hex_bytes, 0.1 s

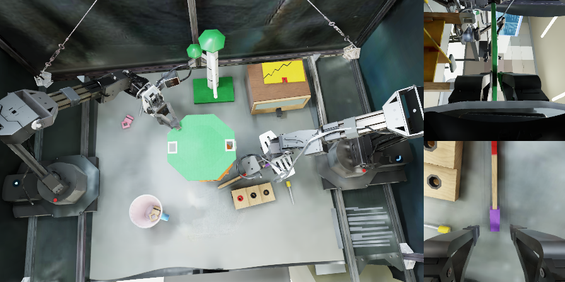R 189 972 219, -1 100 2, -43 -2 90, 41. L -105 769 267, 75 -3 -67, -1 -100 3, 6. Camera 1019, -1 96 28, 100 1 0

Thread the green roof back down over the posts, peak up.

8008008008008008005268147CF7FD8068097FEFFF
